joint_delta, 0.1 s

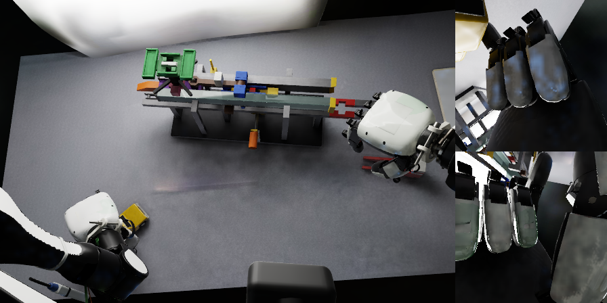R joints -26 -29 41 -63 17 0, 343 -138 168, -45 54 -71, -73 -68 -5, 29, tips 48 101 69, 50 47 74, 23 76 8, 36 74 -7, 49 74 -22. L joints 77 -52 28 88 86 -98, 200 352 30, 25 -24 -94, 68 73 0, 53, tips 25 -119 66, 26 -41 69, 13 -81 2, 28 -79 -10, 44 -78 -23. Camera 142 22 852, 28 12 -95, 7 -99 -11

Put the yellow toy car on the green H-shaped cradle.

R500500500500500500506t500499500i500501500m500500500 L504476516503505497501t500500500i500499500r500500500
